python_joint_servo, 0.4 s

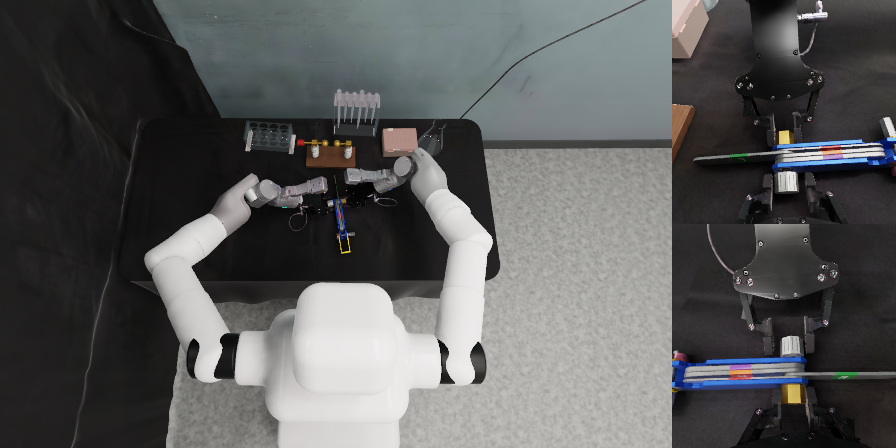R joints 76 17 -116 -37 61 -14 61, 501 -31 23, -12 71 -69, 99 16 -1, 21. L joints -64 36 91 -70 -43 5 -37, 487 32 27, 17 -75 -64, -98 -17 -6, 32. Camera -6 10 1245, 33 -1 -94, 2 -100 1
right.servo_j([1.322, 0.294, -2.017, -0.644, 1.065, -0.244, 1.072])
right.gripper.move(0.021)
left.servo_j([-1.117, 0.627, 1.585, -1.214, -0.750, 0.090, -0.643])
left.gripper.move(0.032)

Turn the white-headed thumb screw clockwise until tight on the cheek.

right.gripper.move(0.000)
left.servo_j([-1.150, 0.474, 1.566, -0.902, -0.891, 0.168, -0.947])
left.gripper.move(0.033)
